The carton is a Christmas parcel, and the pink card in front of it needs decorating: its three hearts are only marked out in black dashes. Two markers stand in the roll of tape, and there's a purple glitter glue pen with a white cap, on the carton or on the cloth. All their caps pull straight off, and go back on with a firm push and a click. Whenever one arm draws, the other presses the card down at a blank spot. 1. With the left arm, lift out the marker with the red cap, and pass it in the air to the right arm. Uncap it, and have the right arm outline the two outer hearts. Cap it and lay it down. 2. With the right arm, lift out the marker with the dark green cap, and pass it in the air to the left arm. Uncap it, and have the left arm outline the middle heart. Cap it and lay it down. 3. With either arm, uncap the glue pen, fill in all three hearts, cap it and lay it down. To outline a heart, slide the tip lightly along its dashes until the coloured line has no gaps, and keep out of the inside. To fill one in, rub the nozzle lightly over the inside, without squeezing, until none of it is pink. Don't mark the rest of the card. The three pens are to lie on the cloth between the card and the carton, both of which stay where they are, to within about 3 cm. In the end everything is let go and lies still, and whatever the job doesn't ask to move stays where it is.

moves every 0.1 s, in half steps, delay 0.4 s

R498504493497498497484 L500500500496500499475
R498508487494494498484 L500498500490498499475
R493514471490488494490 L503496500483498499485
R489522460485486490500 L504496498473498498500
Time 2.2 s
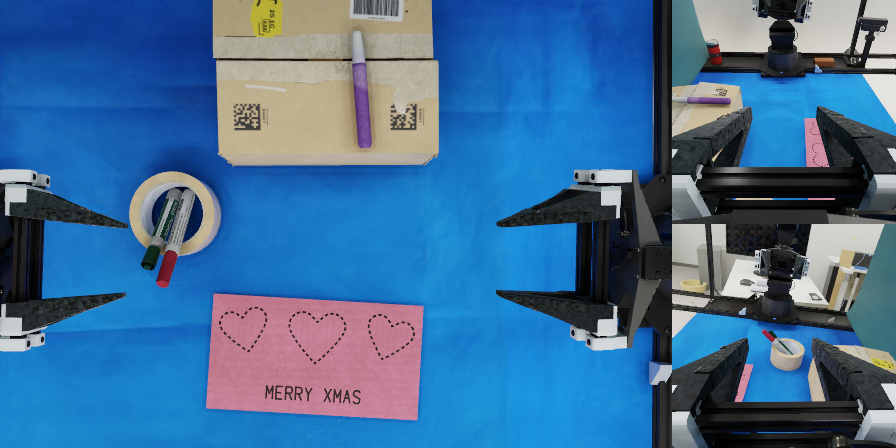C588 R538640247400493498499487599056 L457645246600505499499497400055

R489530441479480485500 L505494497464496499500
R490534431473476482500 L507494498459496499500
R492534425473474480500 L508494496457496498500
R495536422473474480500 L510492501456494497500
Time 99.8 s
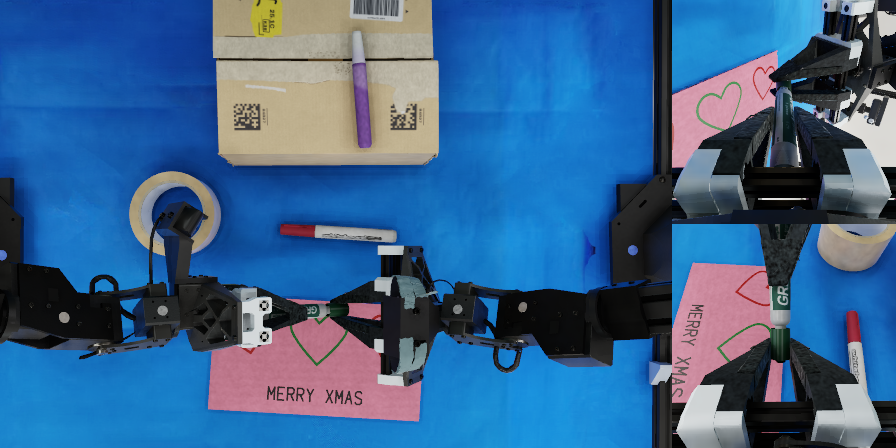C588 R503695231415552501501500600013 L495688230587549501549413500016

R496494502 L506494500
R496494502 L506494502
R496494502 L506494502
R496494502 L506494502
R496494502 L506494500
R496494502 L506494502
R496494502 L506494502498500499526
R496494502 L506494502500500497526
R496494502 L504496501500500497520
R497496500 L500498500
R497496500
R497496500
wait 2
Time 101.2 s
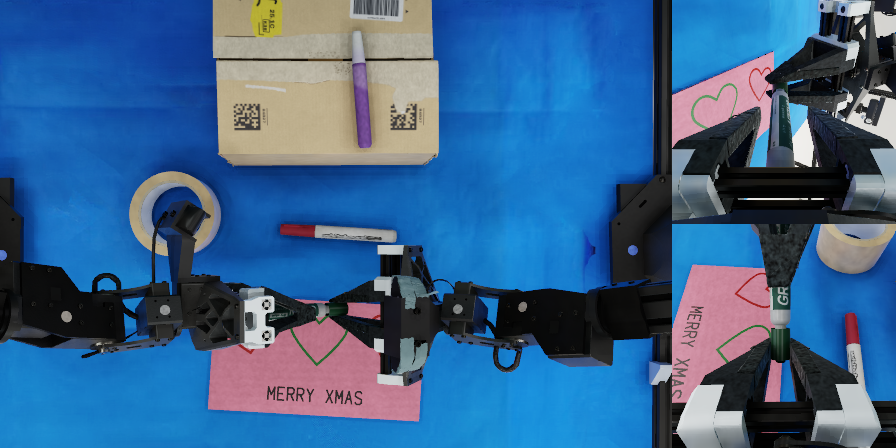C588 R502695231414551501501499600013 L496687231588548501548412500040

hold
L494496500
L487494500
L472486500
L459480499
R501500498498500499490 L440474497502500504500
R500502497498498496490 L427470493
R501508496495496490490 L426466495
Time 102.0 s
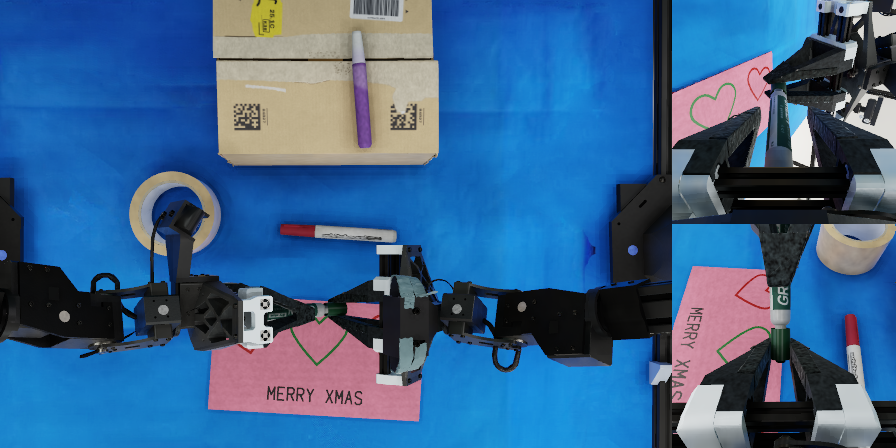C588 R502694231414551501501499600013 L495686231588547501547412500040

R500512494493494486490 L430466499500500503500
R503520497491492477490 L438466505502498501500
R508528499489490470490 L446466505502498501500
R515530510491492464490 L451470506
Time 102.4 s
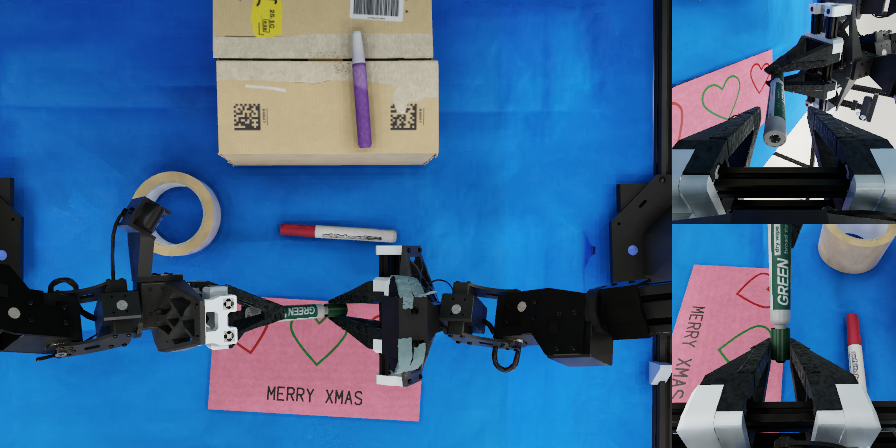C588 R502695231415552500500500600013 L486680232588547503547412500040

R521530518495492459490 L452472504499498504500
R527526530499496457490 L453474500496500505500
R532524540502500457490 L453478494495502506500
R531524547507502464490 L452484488492506506500
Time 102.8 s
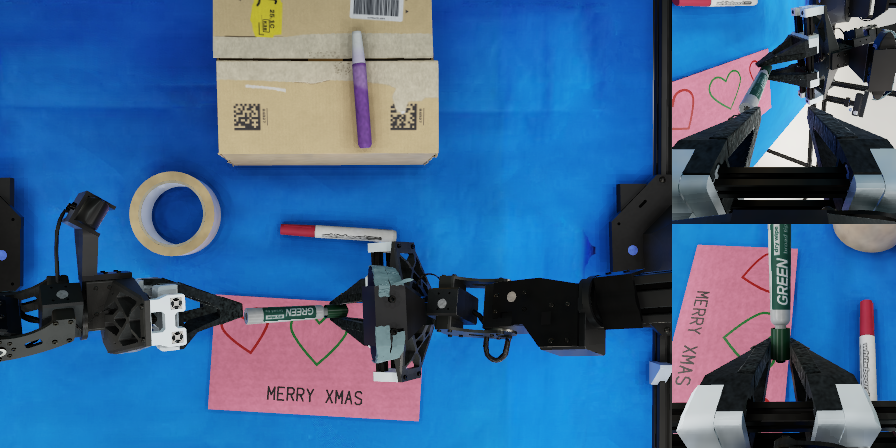C588 R503698231423564493496507600013 L477672234588546505546411498040

R528522544509504471490 L456488484492508506500
R520518532507504480490 L468496486493508505500
R513520522504502485490 L482506487496506505500
R511524517505502488490 L492512488499504504500
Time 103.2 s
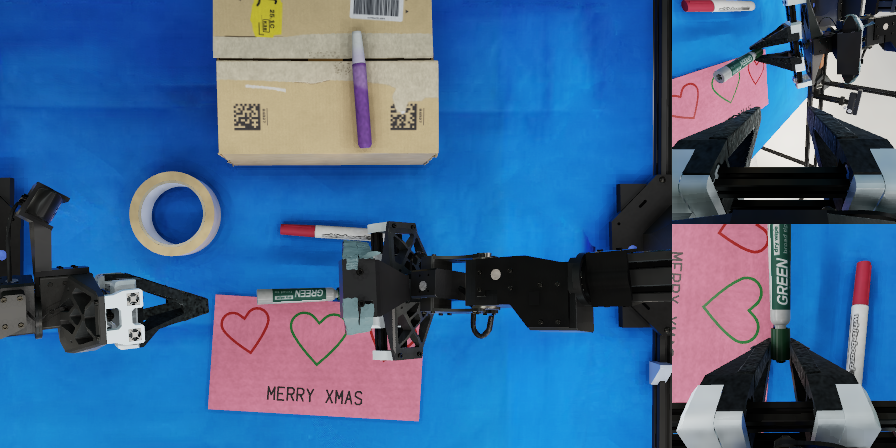C588 R508704237444582491498509600013 L468665235588547506547412499040

R510528513503502490490 L496514489500504506500
R509524511502502491490 L498514490502504504500
R506526505501500493490 L498512490
R504526501 L499510492
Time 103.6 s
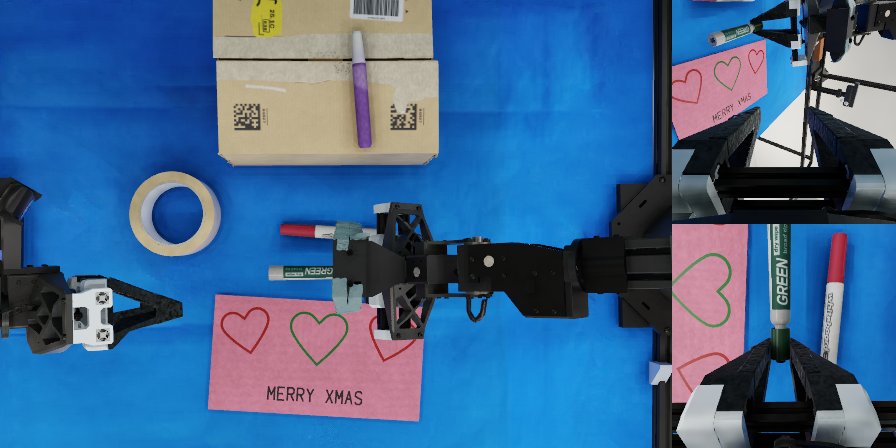C588 R511705242451587495501506600013 L464662234588547503547412501040

R503528500 L498510493
R501526498 L500508494
R503524500 L500506497
R506518500
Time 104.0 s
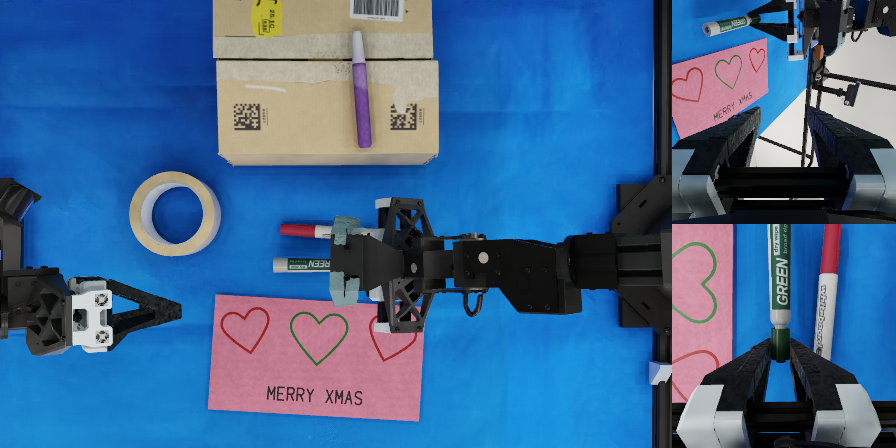C588 R512708244454589497502504600013 L464663234588548502548412501040

R506516500
R507514498
R507514498
R507514501
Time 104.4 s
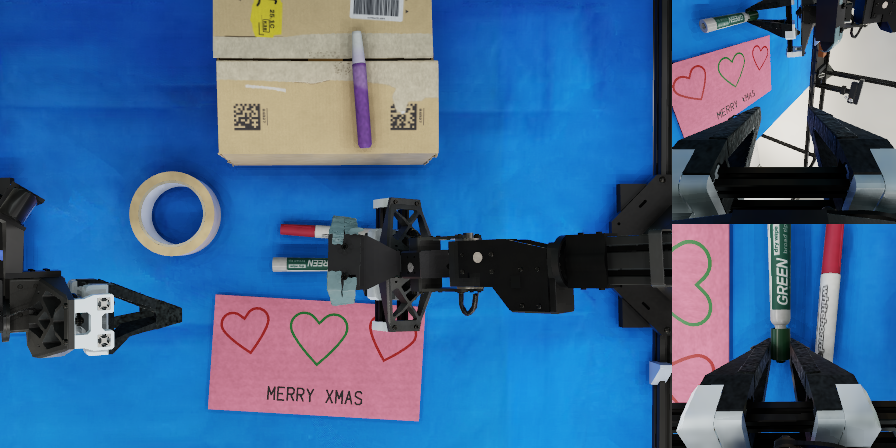C588 R511710244454589497502504600013 L464664233587548501548413500040

R507512501
R506506500
R506504500
R506504500
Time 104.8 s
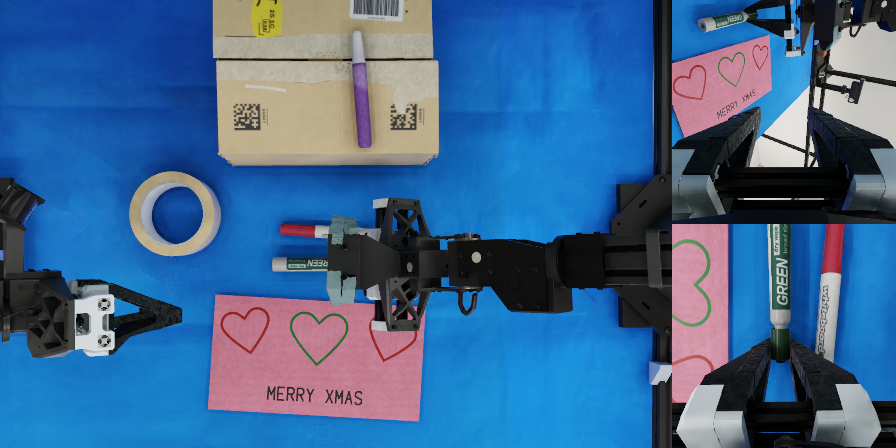C588 R511711244454589497502504600013 L464664233587548501548413500040

R503504500
hold
hold
hold
